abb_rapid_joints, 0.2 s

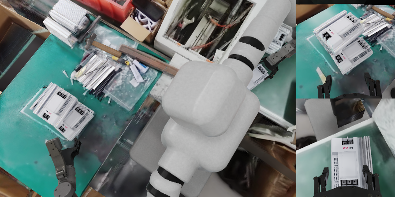R joints -12 77 -119 -59 -10 -59 -56, -149 -468 105, 20 57 -79, 94 -35 -1, 71. L joints 28 47 -32 -122 -25 50 -50, 377 316 321, 59 -45 -67, -59 -80 1, 72. Camera 71 205 1414, 13 -19 -97, -84 -55 0
T_ROB_R: MoveAbsJ [-12.4,77.1,-118.6,-59.1,-10.0,-59.5,-55.8], vmax, fine, tool0;
T_ROB_R: g_MoveTo 71.3;
T_ROB_L: MoveAbsJ [27.8,47.3,-32.4,-122.3,-24.8,50.4,-50.0], vmax, fine, tool0;
T_ROB_L: g_MoveTo 72.3;

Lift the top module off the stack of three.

T_ROB_R: g_MoveTo 72.4;
T_ROB_L: MoveAbsJ [24.2,49.0,-29.1,-121.6,-25.4,51.8,-49.0], vmax, fine, tool0;
T_ROB_L: g_MoveTo 72.4;
